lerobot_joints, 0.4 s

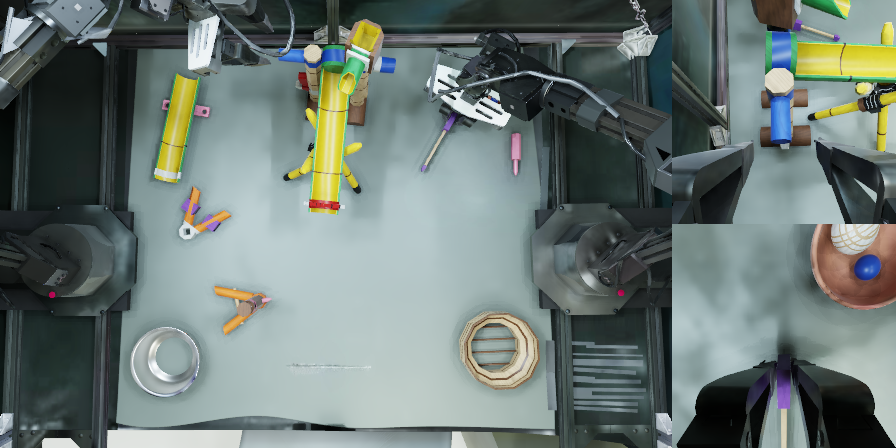R joints -50 13 25 0 50 72, 269 -229 17, 1 -1 -100, -50 -87 0, 9. L joints 55 10 -1 141 -65 -105, 317 100 218, -6 -66 -75, -99 13 -4, 42. Camera 3 -2 854, 7 0 -100, 0 -100 0
{"right_j1.pos": -50.0, "right_j2.pos": 13.4, "right_j3.pos": 25.4, "right_j4.pos": -0.4, "right_j5.pos": 50.2, "right_j6.pos": 71.8, "right_grip.pos": 15, "left_j1.pos": 55.2, "left_j2.pos": 9.6, "left_j3.pos": -0.9, "left_j4.pos": 140.7, "left_j5.pos": -64.6, "left_j6.pos": -104.9, "left_grip.pos": 69}

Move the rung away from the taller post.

{"right_j1.pos": -50.0, "right_j2.pos": 14.5, "right_j3.pos": 25.7, "right_j4.pos": -0.4, "right_j5.pos": 49.0, "right_j6.pos": 71.8, "right_grip.pos": 0, "left_j1.pos": 55.2, "left_j2.pos": 9.6, "left_j3.pos": -0.9, "left_j4.pos": 140.7, "left_j5.pos": -64.6, "left_j6.pos": -104.9, "left_grip.pos": 68}
